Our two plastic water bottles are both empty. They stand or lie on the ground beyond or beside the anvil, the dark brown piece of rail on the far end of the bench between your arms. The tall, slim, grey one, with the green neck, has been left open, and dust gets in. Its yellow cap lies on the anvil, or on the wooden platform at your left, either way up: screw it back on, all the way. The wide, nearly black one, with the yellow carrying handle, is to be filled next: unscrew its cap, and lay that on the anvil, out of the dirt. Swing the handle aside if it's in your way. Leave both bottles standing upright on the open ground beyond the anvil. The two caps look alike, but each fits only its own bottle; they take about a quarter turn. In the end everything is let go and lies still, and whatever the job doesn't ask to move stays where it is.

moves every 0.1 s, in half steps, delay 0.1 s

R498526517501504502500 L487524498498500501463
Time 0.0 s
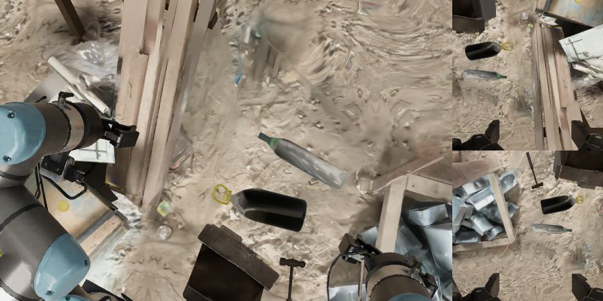C570 R570707279521588542411500546088 L449706339519588544409499542087

R497552533500510504500 L472546495496498502463
R494594557501518506500 L449588489490498503463
R492628579502524508500 L428622484487496505490
R491656593502530512500 L413648481482494505476
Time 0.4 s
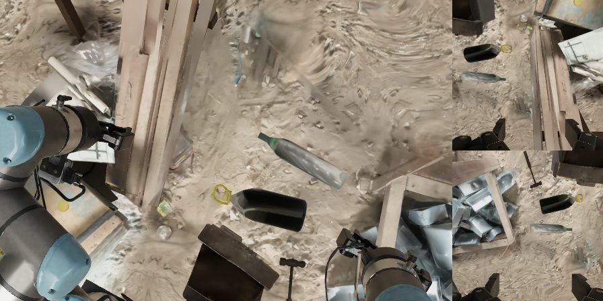C570 R570712282521589541413498549088 L446711338518589543409499542068

R489672603502534512500 L403666479480494506489
R488680609503538514500 L397676478479494507500
R486686610503540514500 L394680475477494508500
R485688612504542516500 L392682476475492509500
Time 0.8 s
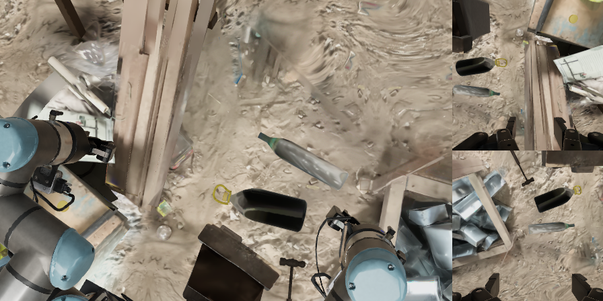C570 R569731294522589539421493560088 L435729336515592536408499540051

R485688612504544516500 L391684474473492510500
R485688612505544518500 L391686474473492510500
R486688610503546519500 L391686474472492508500
R486690610503546519500 L391686474472492508500
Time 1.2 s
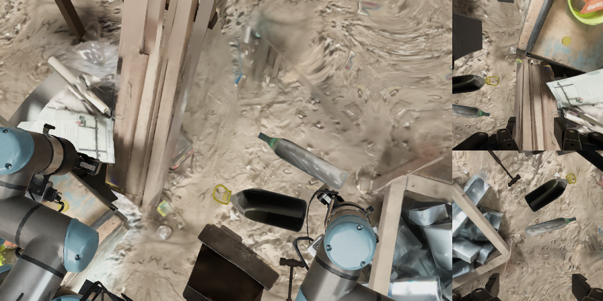C570 R567753308523590537433487573088 L422751334510596527407500537050

R486690610503548519500 L390686473472492508500
R487690611503548519500 L390684473472492508500
R488688613505548518500 L392684472475492509500
R488688613505550518500 L392684472475492509500
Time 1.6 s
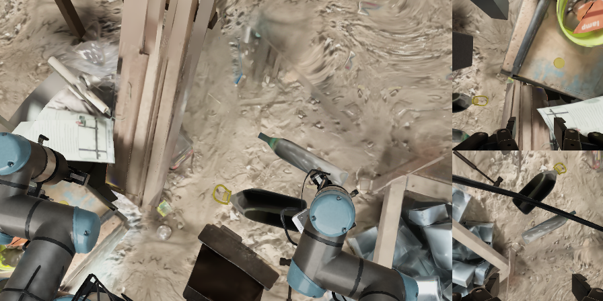C570 R566776321522592533450482585088 L409773331506599516406500533050

R488690613505550518500 L394682471477494508500
R486690614503550519500 L400670474479494507500
R486690614503550519500 L407656475480494506500
R486690614503550519500 L422632478484496504500
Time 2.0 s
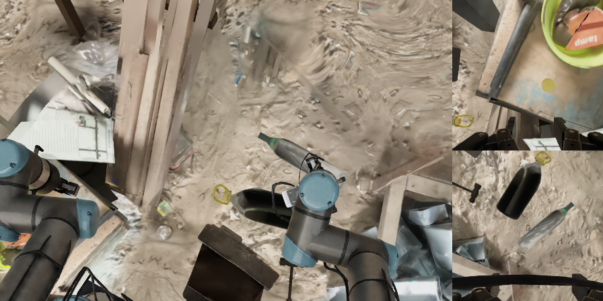C570 R564798335522593530470477593088 L396795328502600507405500531050

R488690613503550519500 L433612481487496505500
R487690611505550518500 L454578486492498502500
R487690611505548518500 L470550491
R487690611505548518500 L483528493
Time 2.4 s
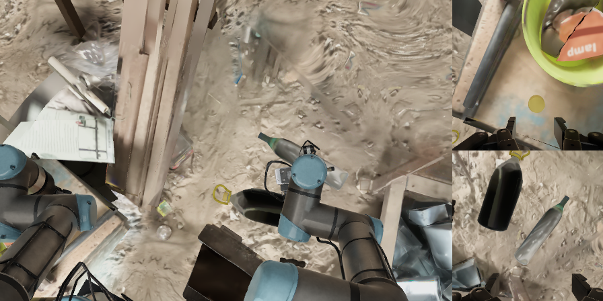C570 R563820349521594527492474596088 L388808326501600501404500529050

R487690611503548519500 L491514496
R488690613503546519500 L496508497
R486690614503546519500 L499504498
R487692611503544519500
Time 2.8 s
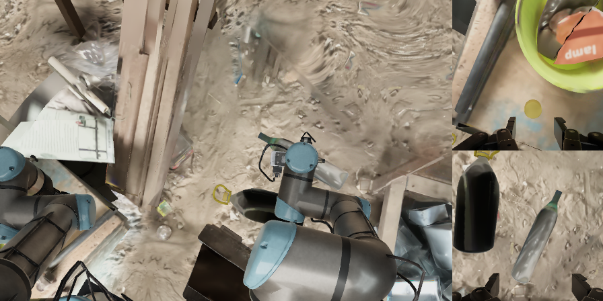C570 R562842363519595525513472595088 L387811326500600500404500529050

R485692612504544516500
R486690610504542516500
R486690610504540516500
R487678602503536514500
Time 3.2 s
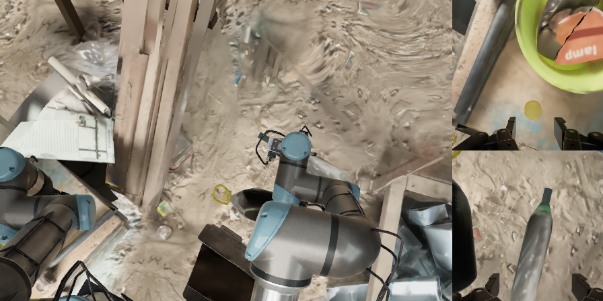C570 R560865376517596523532472591088 L387811326501600500404500529050

R487668595502532512500
R489642581501526511500
R489622569500522509500
R493586547501516506500
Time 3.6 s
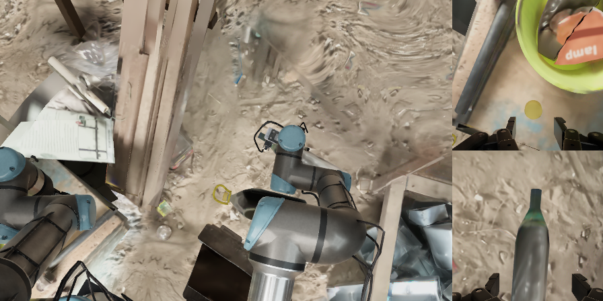C570 R559884388515596523545473585088 L387811326500600500404500529050

R495556528500510504500
R497532515
R497518506
R496510502
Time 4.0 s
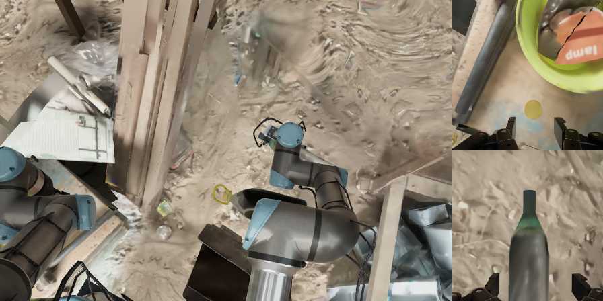C570 R559892393514597522550474582088 L387811326500600500404500529050

R497506499
R499504498
hold
hold
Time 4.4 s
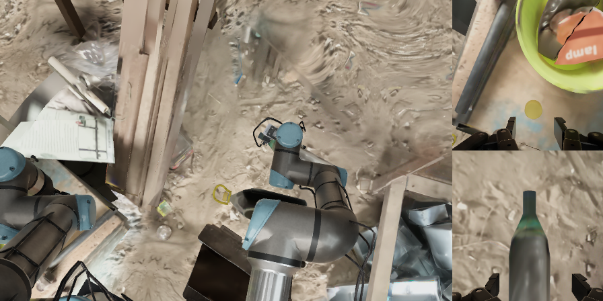C570 R558893393514597522551474582088 L387811326500600500404500529050

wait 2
R496524505 L499526498
R491550509 L496552497
R494570514 L497576495
R499582519 L497592495
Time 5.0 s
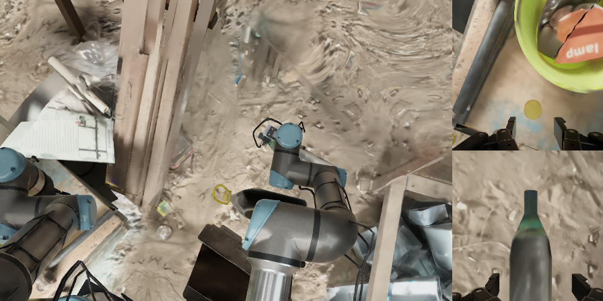C570 R558896393513597522551474582088 L387813326500600500404500529050

R506586520 L499582494
R509588520 L500570496
R510584519 L500552496
R511578517 L500540496
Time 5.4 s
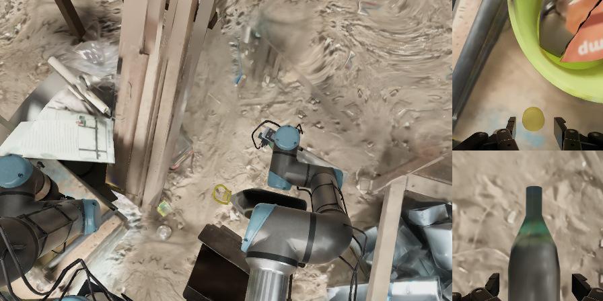C570 R558906396513597522551474582088 L386823326500600500404500529050

R509558513 L500528496
R506538508 L500520496
R505520504 L501512497
R504510503 L501508497
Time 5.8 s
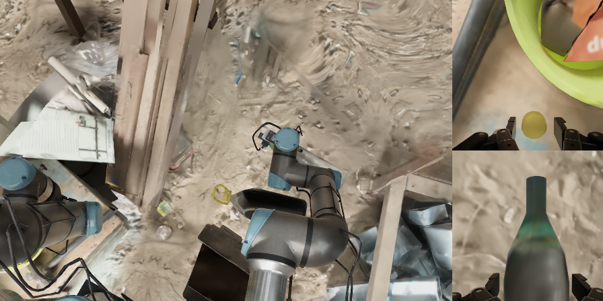C570 R559913397513597522551474582088 L386827326500600500404500529050

R503504501500500500460 L501504497498500501460
R501502502500500500460 L501502497498500501460
R501500502500500500460 L501502497498500501460
hold
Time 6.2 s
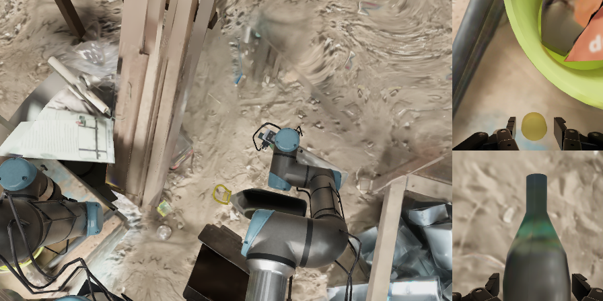C570 R559914397513597522551474582082 L386827326500600501404500529044

R500500500500500500460 L500500500500500500500
R500500500500500500460 L500500500500500500508
R500500500500500500460 L499500503500500500508
L499500503500500500508
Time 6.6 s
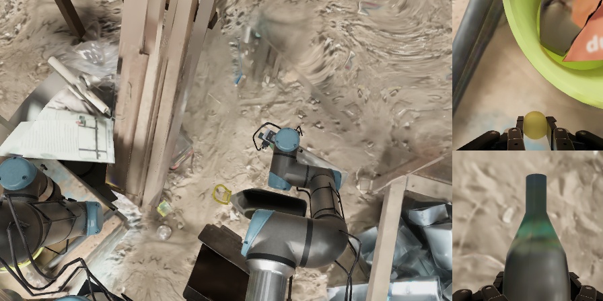C570 R559914398513597522551474582075 L386827326500600500404500529030

L501500502500500500508
L501500502500500500505
hold
hold
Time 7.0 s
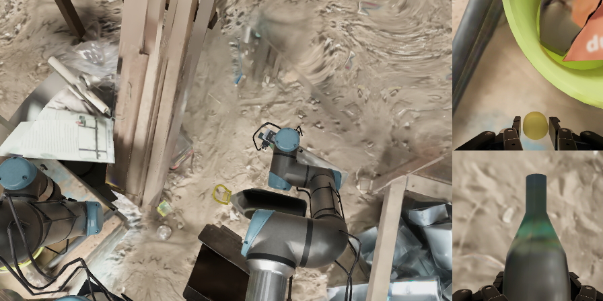C570 R559914398513597522551474582075 L386827326500600500404500529038

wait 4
L499502498
L496504497
L496504497
L498504496
L498504496
L500504496
L499502494499500498463
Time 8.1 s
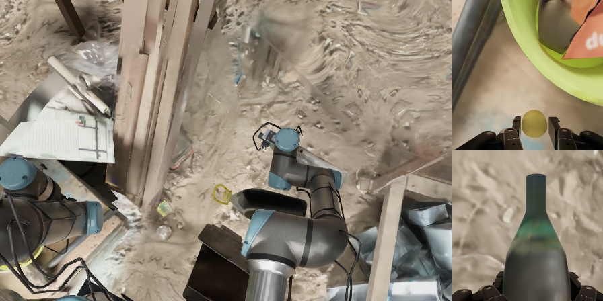C570 R559914398513597522551474582075 L386827326500600501404499529038

L499502494497500499463
L499502494497500499463
L499500494
L499496494497500499470
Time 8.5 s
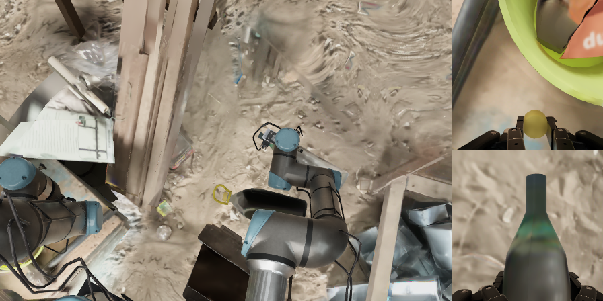C570 R559914398513597522551474582075 L385827327500600501404499529031

L498496496499500498470
L499496498499500498470
hold
hold
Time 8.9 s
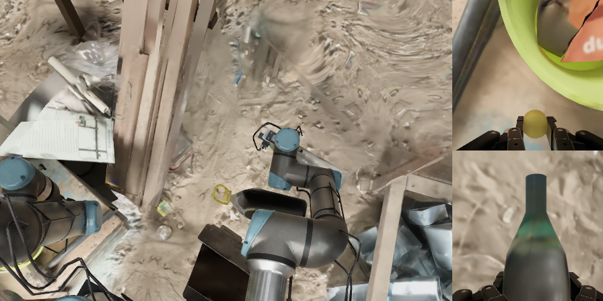C570 R559914398513597522551474582075 L385827326500600500404500529030

hold
hold
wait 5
R501474502 L500474500
R501450502503502501490 L500446500
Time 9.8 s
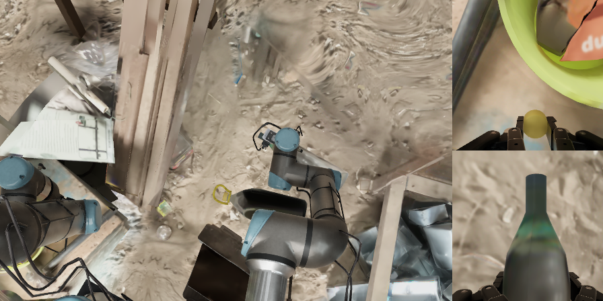C570 R559914398513597522551474582075 L385827326501600500404500529030

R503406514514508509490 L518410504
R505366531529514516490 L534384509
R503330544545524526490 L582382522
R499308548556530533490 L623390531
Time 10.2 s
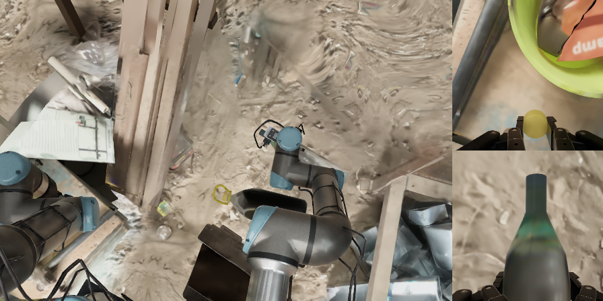C570 R559906398511596526554472580072 L387818327501600500404500529030

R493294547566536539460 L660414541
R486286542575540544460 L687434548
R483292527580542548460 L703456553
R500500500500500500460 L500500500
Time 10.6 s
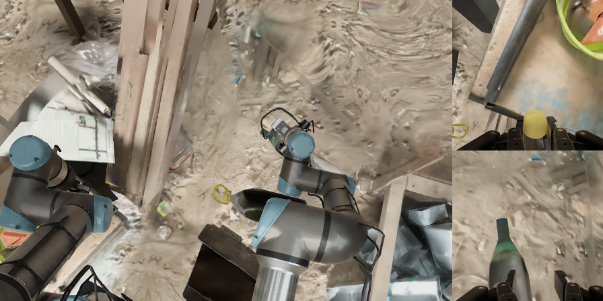C570 R559884404503587549569463562048 L404806332501600500404500529030

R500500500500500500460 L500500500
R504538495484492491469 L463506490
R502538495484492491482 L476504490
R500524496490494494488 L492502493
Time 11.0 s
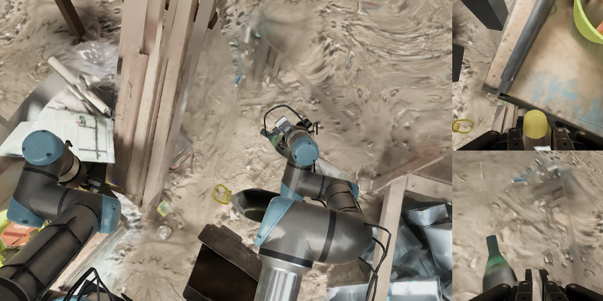C570 R559878405501583555573462556009 L408805333501600501404500529030

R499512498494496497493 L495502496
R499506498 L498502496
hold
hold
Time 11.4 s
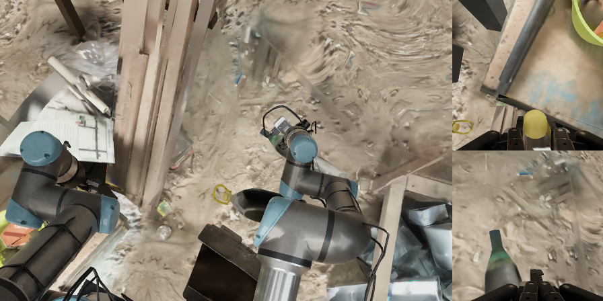C570 R559881405502585552571462559000 L407805333501600501404500529030

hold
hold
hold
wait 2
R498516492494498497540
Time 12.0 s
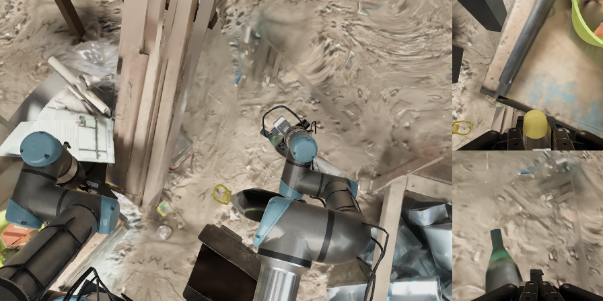C570 R558881404502586552571462560000 L407805332500600500404500529030

R498532483484494491540
R495548473475492486540
R494556467467488481540
R494560463464486479540
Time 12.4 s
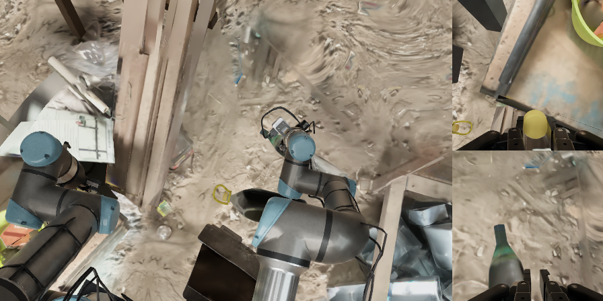C570 R558884403504588547569464563023 L407805332500600500404500529030

R494562463461486478540
R496566468461486478540
R499570473461486478540
R503576485467488481535
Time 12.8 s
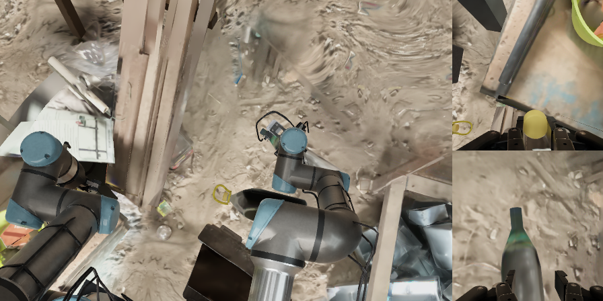C570 R557891399509594533562468572060 L407806332500600500404500529030

R507580496475490486520
R510584506484494491509
R511584512491496496507
R512586514
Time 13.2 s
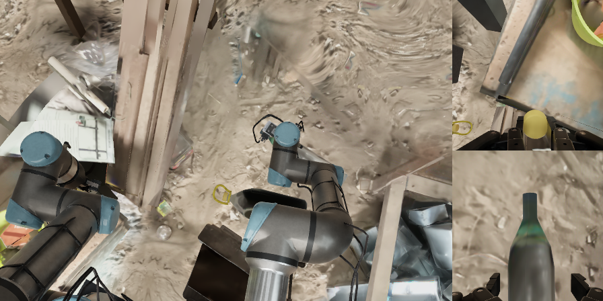C570 R558901398514596523557473577087 L407806332500600500404500529030

R511586517
R513580516
R513576516
R510556510
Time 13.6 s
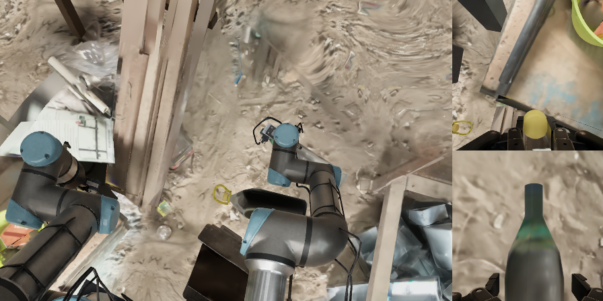C570 R559909400515596522556474578087 L407806332500600500404500529030

R506538508
R505522504500500500460
R503510501500500500460
R503504501500500500460
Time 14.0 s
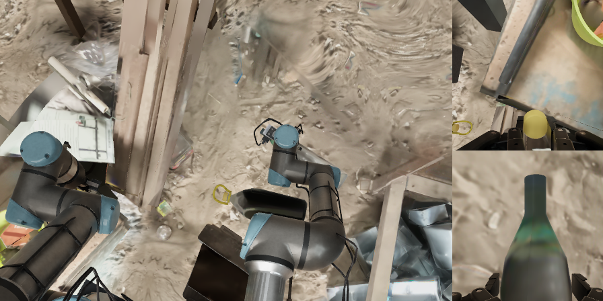C570 R560916401515596522556474578087 L407805332500600500404500529030

hold
R502502499500500500460
R502502499500500500460
R500500500500500500460
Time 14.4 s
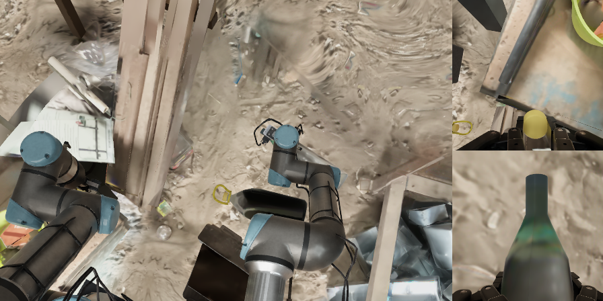C570 R560916401515596522556473578075 L407805332500600500404500529030

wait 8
R500474500 L500474500
R501450502501502502490 L500448500
R503406514514508509490 L514412506
R506366528528514514490 L528388510
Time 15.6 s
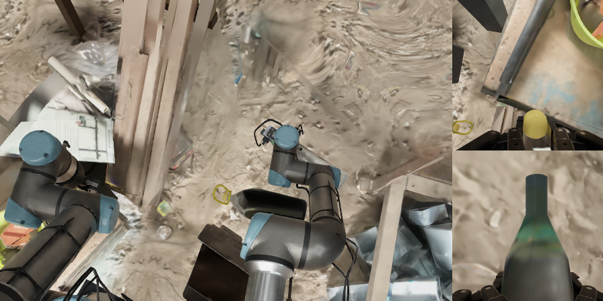C570 R560915400515597522557474578075 L407803332500600500404500529030

R503332539545522524490 L572390520
R501308545557528531490 L611400529
R493294542569532536490 L651428540
R489286538576536541490 L677454546
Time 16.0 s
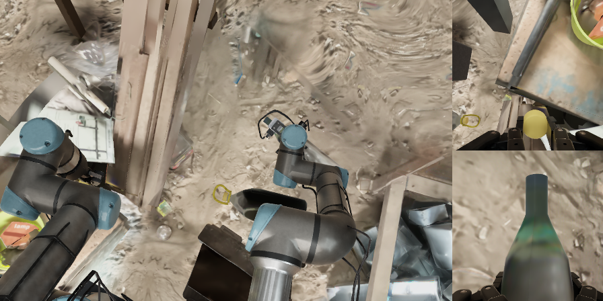C570 R560898404509593535565468569075 L414791335501600500404500529030

R485290522583538544490 L695480550
R484298508584540546490 L703498553
R484314488586542547490 L708514554
R487330471587542549490 L711522555
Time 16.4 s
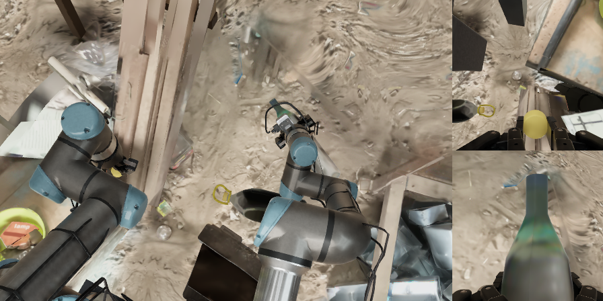C570 R559874408502578563581462545075 L436787341501600500404500529030

R490354451587542549490 L711530555
R494372433587542549490 L711536555
R499404414587542549490 L710540553
R504434393587540549490 L710542553
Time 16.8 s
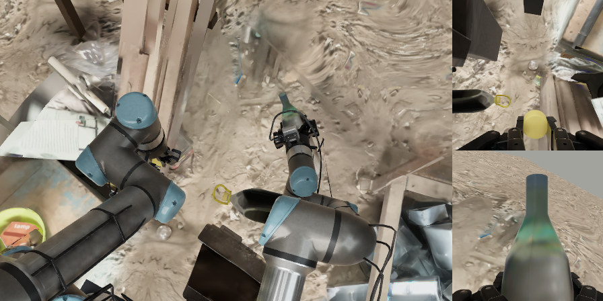C570 R557855404503550586593468516075 L461790347501600500404500529030

R515470381586540547490 L710544553
R523498370583538544490 L710546553
R529524380570534537490 L708546554
R532542394558528532490 L708548554
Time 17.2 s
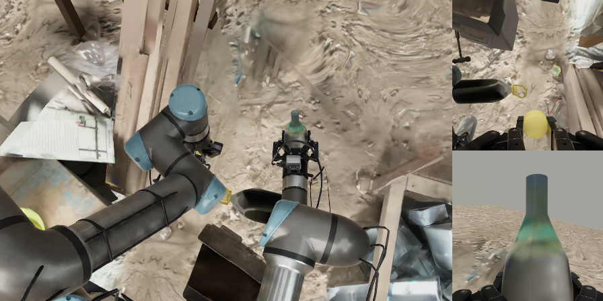C570 R559850391512519598599486491075 L486795354501600500404500529030

R526554425539518522490 L708546554
R519560451525512514490 L709546556
R512548471513506507490 L708546554
R506534486506504503490 L708546554
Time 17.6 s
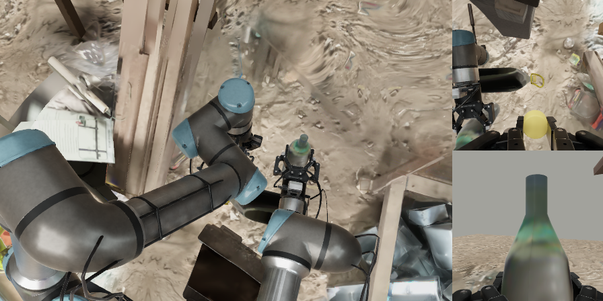C570 R562856381520502598598499480075 L511800361501600500404501529030

R503520494 L706542555
R503510496 L706540555
R502504499 L693534551
L679530547
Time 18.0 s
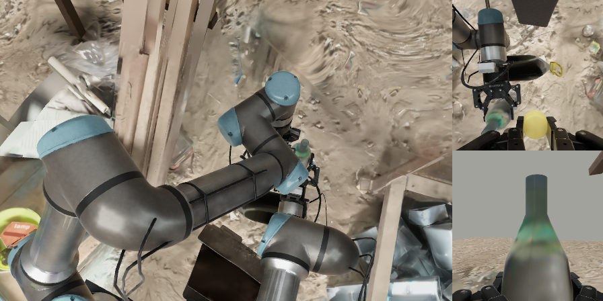C570 R562859380521500598598500479075 L536804368501600500404501529030

L652524539
L629520533
L589514523
L558510515
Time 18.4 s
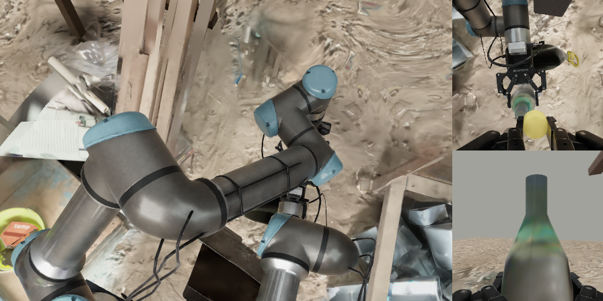C570 R562859380521500598598500479075 L554807372501600500404501529030

L532508508
L515506503
L508504502
L503504501
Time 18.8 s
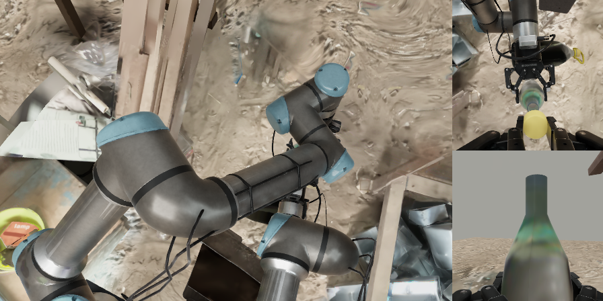C570 R562859380521500598598500479075 L561808374501600500404501529030

hold
hold
hold
hold
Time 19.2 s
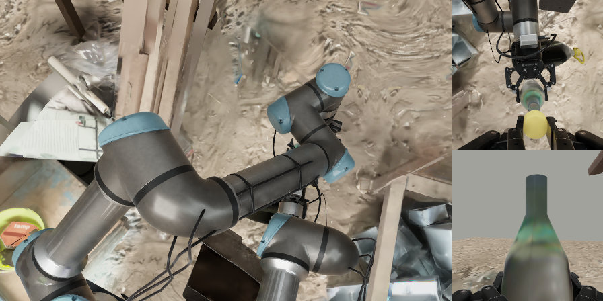C570 R562859380521500598598500479075 L561808374500600500404500529030

hold
R500502500
R500504500
R500506500
R500508500
R500510500
R500512500
R500512500
R499512498
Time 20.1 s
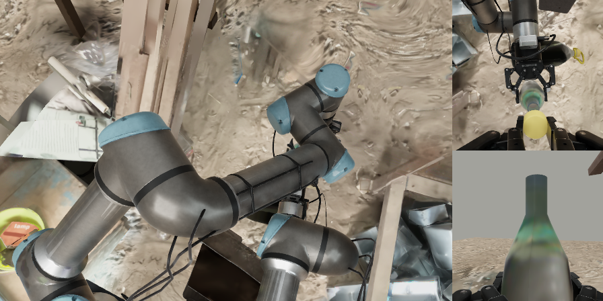C570 R562860380521500598598500479075 L561809374500600500404500529030

R499512498
R499512498
R499512498
R500500500
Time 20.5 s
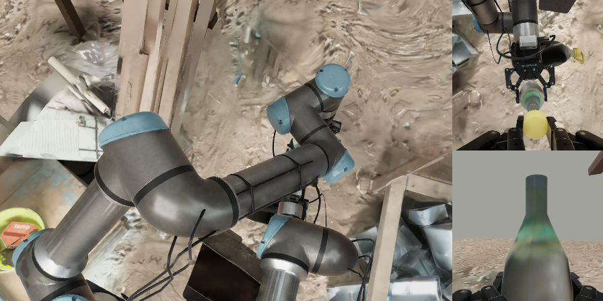C570 R562860380521499598598500479075 L561809374500600500404500529030

hold
R500498500
R500496500
R500494500
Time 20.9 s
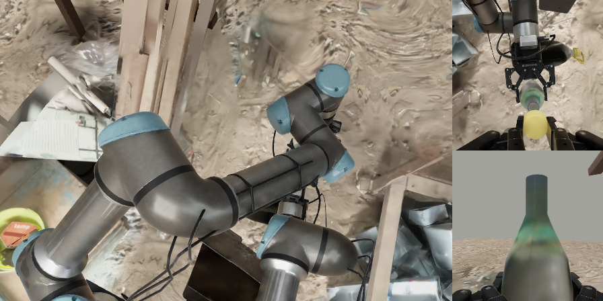C570 R562860380521499598598500479075 L561808374500600500404500529030

R501494502
R501496502
R501496502
R501496502
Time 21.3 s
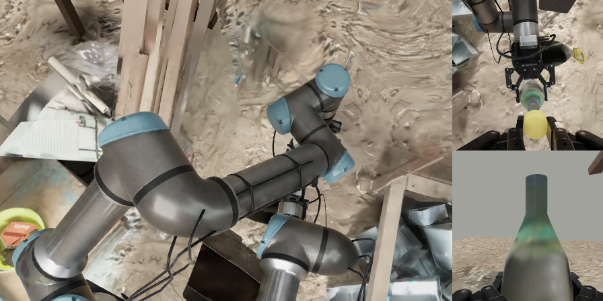C570 R562860380521500598598500479075 L561808374500600500404500529030

hold
L500524504498500501490
L499548507
L498578508
L498604508
L497608506
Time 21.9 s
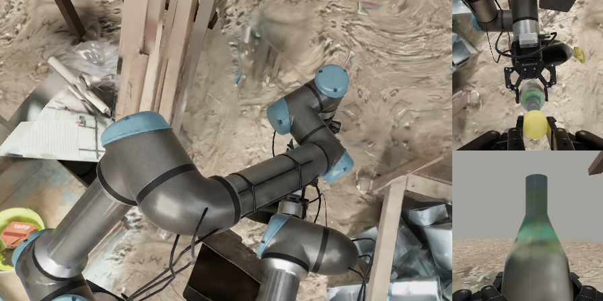C570 R562860380521500598598500479075 L561812375500600500404500529030

L496608502
L496596500
L497586499
L496562497
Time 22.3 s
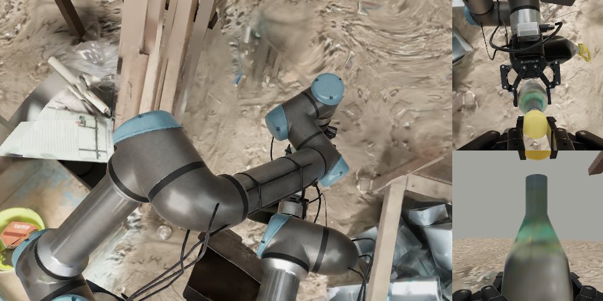C570 R562860380521500598598500479075 L561824376501600500404501529030

L496544497
L496528497
L496518497
L496512497
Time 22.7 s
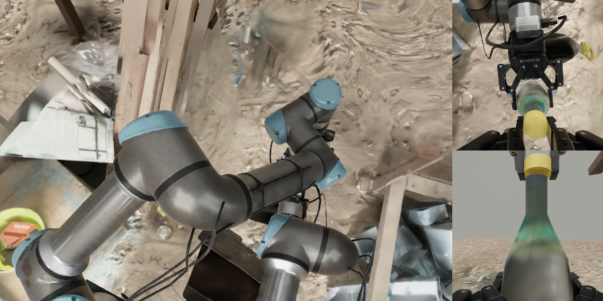C570 R562860380521500598598500479075 L561829376500600500404501529030

L496510497
L496508497
L499504498
hold
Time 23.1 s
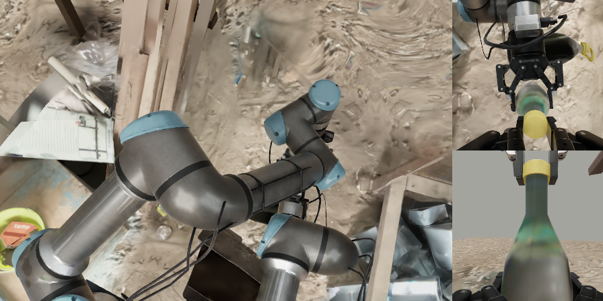C570 R562860380521500598598500479075 L561830375500600500404500529030

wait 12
L501504502
L501504502
L501506502
L501506502
L499506503
L499506503
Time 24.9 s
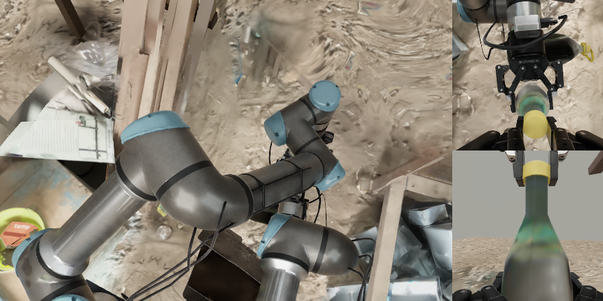C570 R562860380521500598598500479075 L561831375500600499404500529030

L499504503500508500490
L500504500500518500490
L500504500500534500490
L500504500500548500490
L500504500500558500490
L500506500500564500490
